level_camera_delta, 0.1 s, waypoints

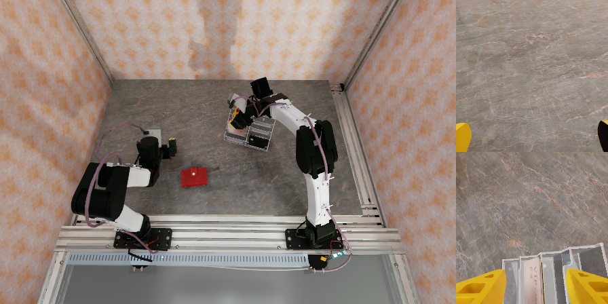R 25 831 625, -68 70 21, 33 4 94, 46. L -285 874 539, -8 47 88, 100 3 8, 93. Camera 938, 0 87 49, 100 0 0

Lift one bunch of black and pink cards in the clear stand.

R498501494503498501499 L500500500
